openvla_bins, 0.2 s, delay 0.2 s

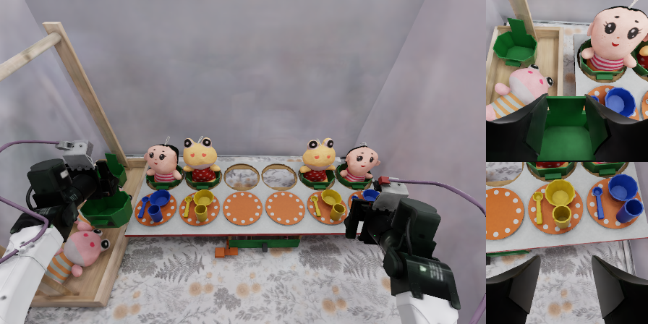R 312 157 635, 5 -26 96, 100 7 -4, 64. L -401 52 709, 0 -41 91, 100 -5 -2, 46. Camera 810, 3 -70 -71

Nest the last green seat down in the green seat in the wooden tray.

128 128 128 128 128 128 184 102 112 165 128 130 129 2
